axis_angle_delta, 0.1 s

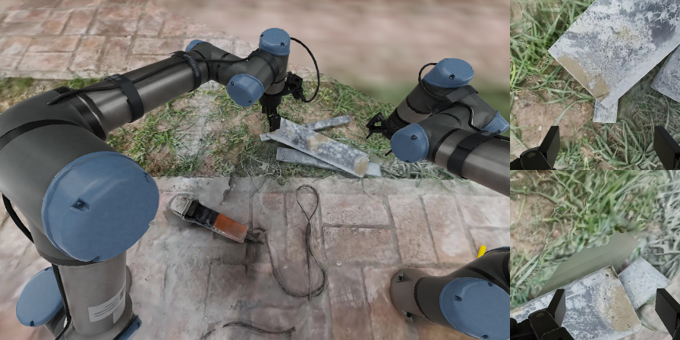R 466 -405 100, 0 0 -100, -79 -61 0, 80. L 557 -22 103, 0 -1 -100, -95 -32 0, 82. Camera 72 11 744, 41 2 -91, 3 -100 -1

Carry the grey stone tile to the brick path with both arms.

right position: 0.4 0.4 0.1; rotation: -0.10 -0.02 -0.99 0.1; gripper: 7.9
left position: 0.1 -0.7 -0.4; rotation: 0.29 0.44 -0.85 1.4; gripper: 8.3
